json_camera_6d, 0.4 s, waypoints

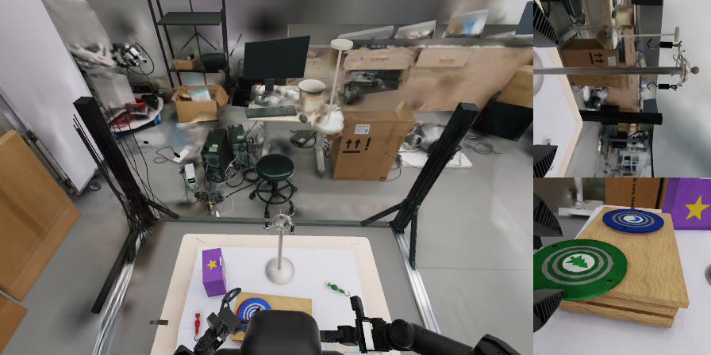R 190 597 1022, -81 33 49, 59 51 63, 55. L -52 443 1028, 66 -53 53, 75 46 -47, 94. Camera 1256, -1 -71 -71
{"right": {"position": [0.190, 0.597, 1.022], "rotation": [0.039, -0.798, 0.601, 0.585, 0.506, 0.634], "gripper": 0.055}, "left": {"position": [-0.052, 0.443, 1.028], "rotation": [-0.008, -0.708, -0.707, 0.749, 0.464, -0.473], "gripper": 0.094}}

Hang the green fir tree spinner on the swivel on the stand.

{"right": {"position": [0.226, 0.619, 1.026], "rotation": [0.195, -0.742, 0.641, 0.258, 0.669, 0.697], "gripper": 0.036}, "left": {"position": [-0.052, 0.443, 1.029], "rotation": [-0.007, -0.708, -0.706, 0.748, 0.464, -0.474], "gripper": 0.094}}
